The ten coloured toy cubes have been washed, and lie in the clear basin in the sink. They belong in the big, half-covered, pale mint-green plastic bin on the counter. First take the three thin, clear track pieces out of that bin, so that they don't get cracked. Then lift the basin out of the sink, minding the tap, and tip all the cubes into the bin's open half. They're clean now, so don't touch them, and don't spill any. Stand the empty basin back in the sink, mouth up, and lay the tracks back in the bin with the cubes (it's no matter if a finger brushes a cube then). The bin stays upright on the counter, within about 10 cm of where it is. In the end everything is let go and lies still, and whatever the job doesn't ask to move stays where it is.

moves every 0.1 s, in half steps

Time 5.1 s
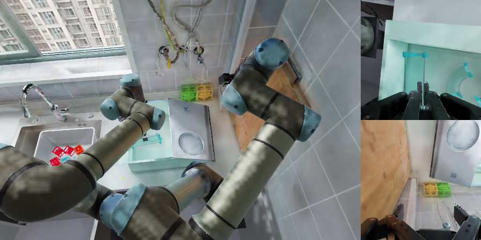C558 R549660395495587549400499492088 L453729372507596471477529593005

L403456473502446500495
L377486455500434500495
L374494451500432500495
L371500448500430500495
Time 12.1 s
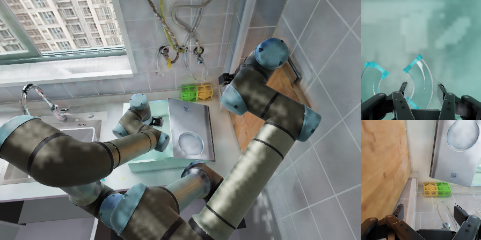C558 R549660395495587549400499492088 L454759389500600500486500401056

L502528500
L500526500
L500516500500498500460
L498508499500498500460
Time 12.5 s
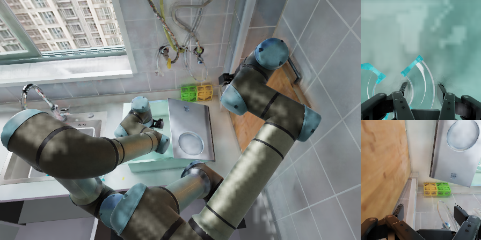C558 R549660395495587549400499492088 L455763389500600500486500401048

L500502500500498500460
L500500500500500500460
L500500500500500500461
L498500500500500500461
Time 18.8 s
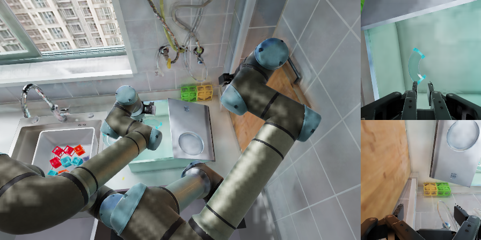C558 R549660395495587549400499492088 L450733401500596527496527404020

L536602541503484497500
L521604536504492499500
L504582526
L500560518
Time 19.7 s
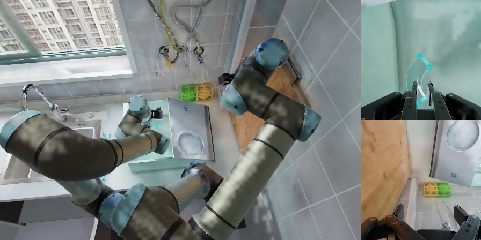C558 R549660395495587549400499492088 L453753408499596529501529404020

L502522508500504500500
L502532510
L500532508
L500528508
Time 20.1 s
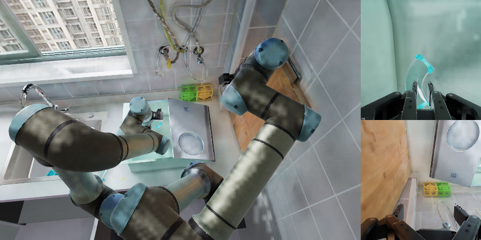C558 R549660395495587549400499492088 L453757410500596529500529404020

L500526508
L501516504500502500480
L500508502500502500480
L500500502500500500481
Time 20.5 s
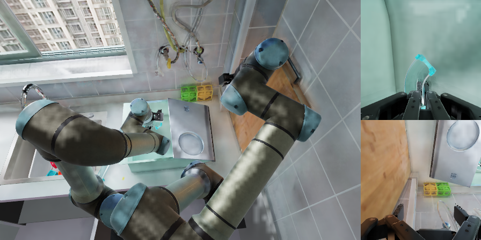C558 R549660395495587549400499492088 L454760410500596529499529404006

L498502500500500500495
L498502500500500500495
L500502500500500500495
hold
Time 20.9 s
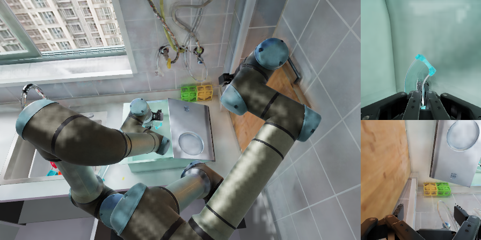C558 R549660395495587549400499492088 L453760411500595530499530405005

hold
hold
hold
L503486493
L504470489
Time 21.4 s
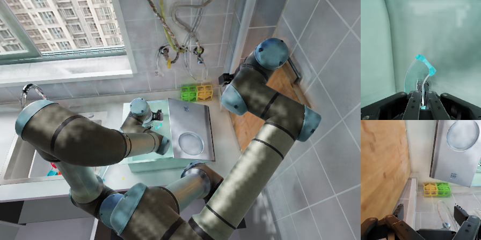C558 R549660395495587549400499492088 L453759410500596529499529404005

L508426480
L512394471
L513364466
L508358465500504500495
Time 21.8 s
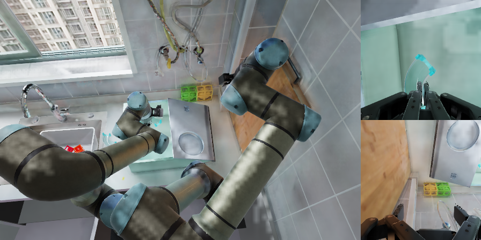C558 R549660395495587549400499492088 L455740404500596529499529404005

L473378482500516500495
L442402497501530498495
L396450520501544498495
L375472535502552500495
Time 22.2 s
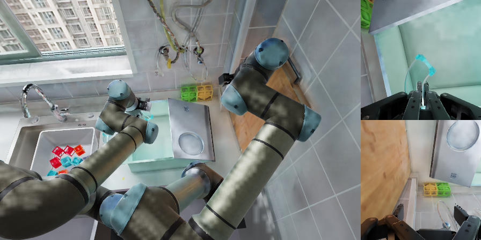C558 R549660395495587549400499492088 L443725404506596528480529406005

L358494545500556500495
L359496547500556500495
L358498545500556500495
L358498545502558500495
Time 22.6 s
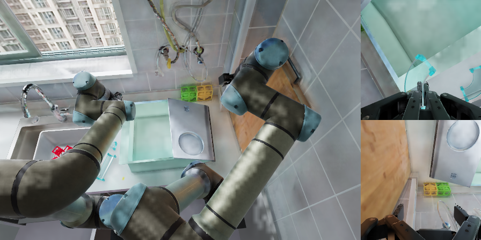C558 R549660395495587549400499492088 L417725412516596524448529419005

L368518541502554500495
L378538539500550500495
L416574526500532500495
L447592518500520500495
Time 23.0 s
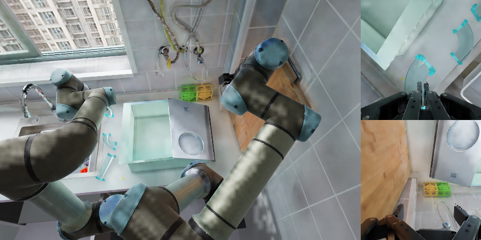C558 R549660395495587549400499492088 L397733418522596519428529437005

L481610506500508500495
L493610504
L500586500
L500562500
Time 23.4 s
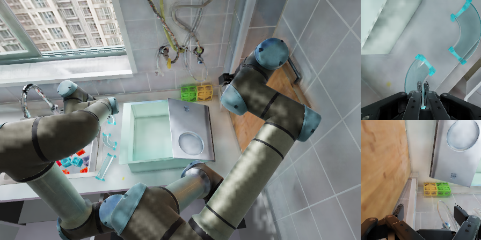C558 R549660395495587549400499492088 L395751419522596518427529439005

L500528500
L500514500
hold
hold
L500510500
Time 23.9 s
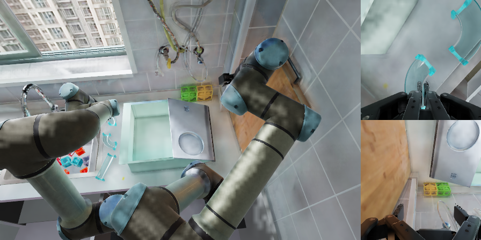C558 R549660395495587549400499492088 L395754419522596518426529439005

L500522500
L500528500
L500528500
L500524500
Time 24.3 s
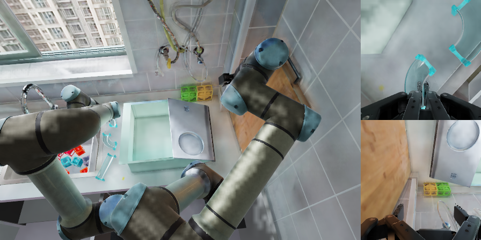C558 R549660395495587549400499492087 L395758419522596518426529439005

L500522500
L500512500
L500504500
hold
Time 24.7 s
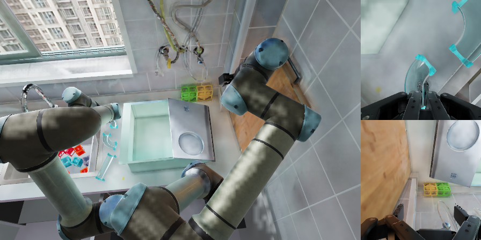C558 R549660395495587549400499492087 L395760419522596518426529439005

hold
R496492499501498498500 L500500500500500500517
R491484496501496496500 L500500500500500500518
R477462491504492489500 L500500500500500500518
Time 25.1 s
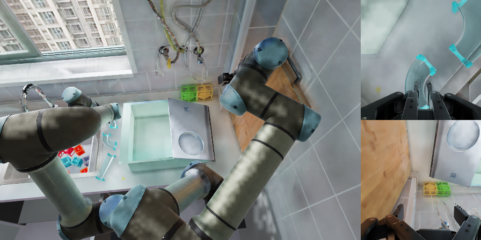C558 R548658395496587549400501490087 L395760419522596518426529439019

R468448487507490484500 L500498500500500500507
R456428479510488479500 L500482500
R453418476511486477500 L500466500
R452410468513484476500 L493430496502502501500
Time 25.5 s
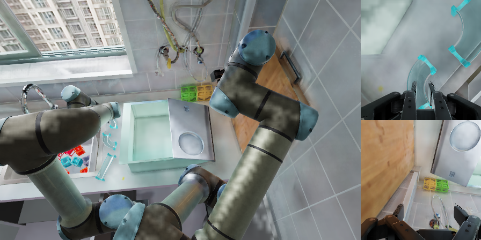C558 R540645391503584554402514483087 L395757418522596518426529439023

R451412464513484476500 L485408487505502503500
R452410460515486478500 L455416457508510508500
R451410456516486480500 L431442434511516514500
R456408451518488479500 L409476406515522519500
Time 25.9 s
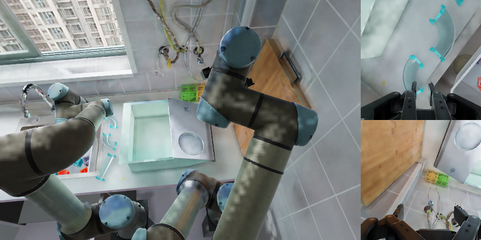C558 R532629384508578562407529476087 L387744410518596522421527446023

R457408446518488479500 L403488399519524518500
R457410440518488481500 L398496394519524520500
R461408437519488483500 L398494396519524520500
R463410430519488483500 L398496396517524521500
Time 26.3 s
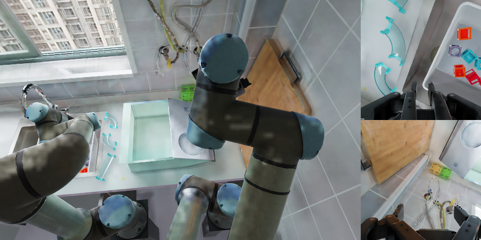C558 R524612373512569571413542473087 L368743391510595531410522462023

R467410428519488485500 L396498397517524519500
R472410422522488487500 L390502404517524519500
R475412419522488487500 L384506414516522517500
R480422422520490489500 L375518428511518514500
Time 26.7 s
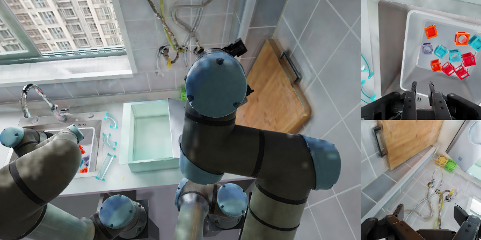C558 R519597359512558581420553474087 L348743374505592539404515477023

R485430427519492492500 L368524442511514512500
R492450448513494495500 L361532460509510510500
R496466464509496496500 L362536470506508509500
R498486484 L360540481503506505500
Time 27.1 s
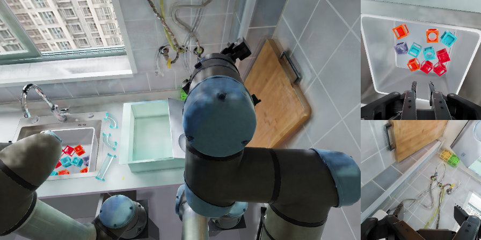C558 R518588350511551585423558475087 L323749366502590543402509484023

R500492492 L361542483503506503500
L366548490505506503500
L373554492505506503500
L408572511
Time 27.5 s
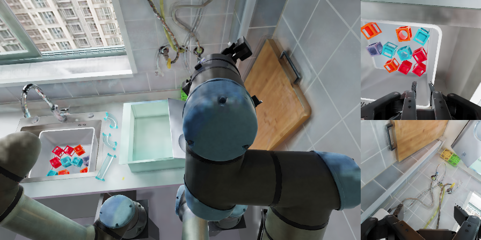C558 R518588350511551585423558475087 L299758365502589545401508488023

L440584526
L479574532
L492552527
L499524515
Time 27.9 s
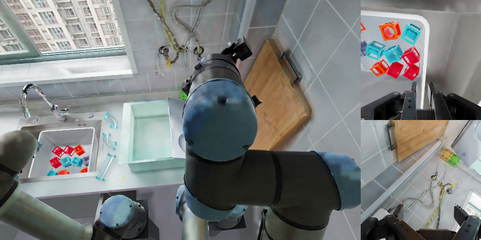C558 R518587349511551585423558475087 L294770369502589546401508489023

L500512508
hold
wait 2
L499512506
L499522513
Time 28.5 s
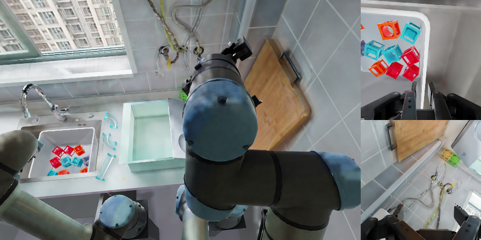C558 R518587349511551585423558475087 L294772370502589546401508489023

L498532519
L498532519
L498534519
L500532516
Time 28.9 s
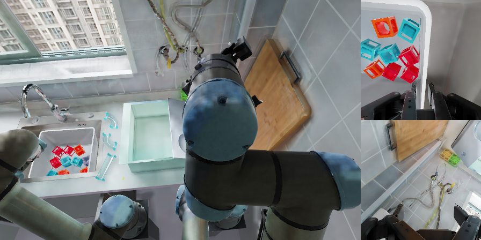C558 R518587349511551585423558475087 L294778373502589546401508489023

L500532516
L500532516
L500530516
L499528515
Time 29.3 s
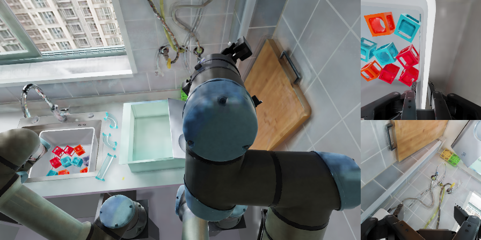C558 R518587349511551585423558475087 L294783376502589546401508489023

L500514508500500502478
L499504504500500502478
L500498502500500502479
L500496502500500500493
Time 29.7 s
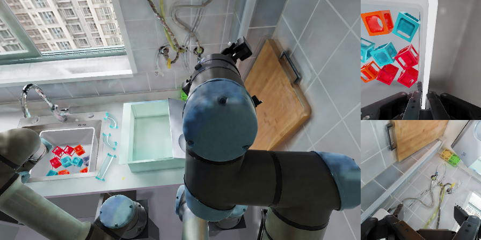C558 R518587349511551585423558475087 L294785377501589546401507489005

hold
hold
hold
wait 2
L500488500501500498496
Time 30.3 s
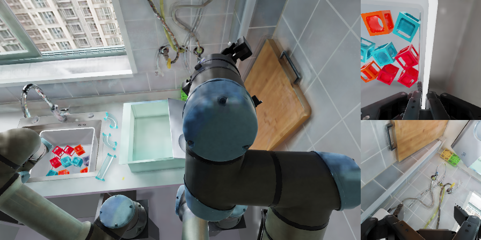C558 R518587349511551585423558475087 L294784377501589546401507489005

L500478500501500494496
L500452500500498492496
L500434500500498492496
L500406500
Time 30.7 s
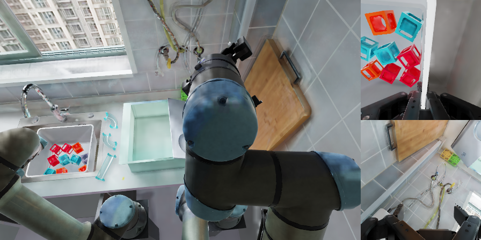C558 R518587349511551585423558475087 L295776377505589546401512488005

L498396499
L498384499
L498384499
L500380498
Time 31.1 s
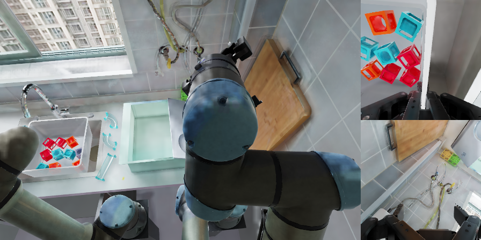C558 R518587349511551585423558475087 L295755377506589546402512488005

L498380499
L501380498
L505380497
L519392494
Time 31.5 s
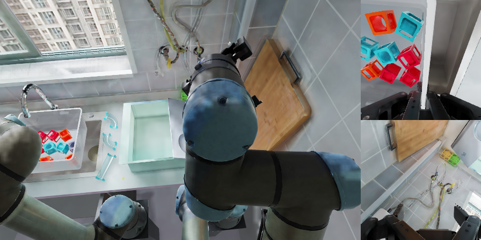C558 R518587349511551585423558475087 L296734377506589546402512488005

L527404494
L528436496
L522460497
L512486497
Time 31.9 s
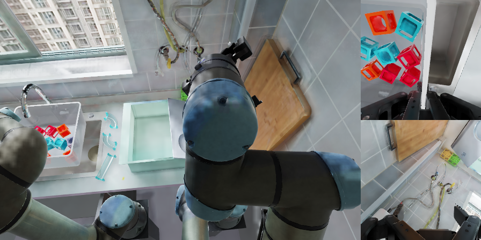C558 R518587349511551585423558475087 L300722376505589546401512488005

L506494499
hold
hold
L512500497
L524498497
